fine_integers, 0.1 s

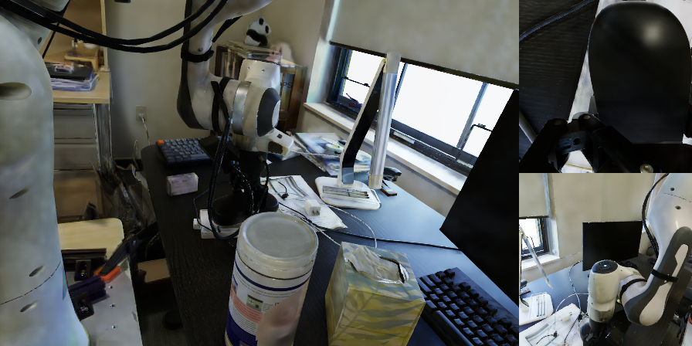R 404 275 37, 1 -1 -100, -7 100 -1, 71. Camera 91 -337 467, 44 79 -43, 89 -43 13
40375,27538,3726,-1098,31315,-117,7114

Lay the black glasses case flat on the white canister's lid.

39785,26805,9786,-1188,31425,-111,4978
